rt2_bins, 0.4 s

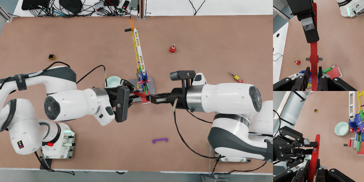R 101 -28 438, 24 73 -63, 38 -67 -64, 17. L 132 31 401, 38 -66 -65, -81 11 -57, 22. Camera -124 9 1060, 38 3 -93, 2 -100 -3

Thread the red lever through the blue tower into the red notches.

0 128 128 128 128 128 128 255 125 133 133 128 128 128 182
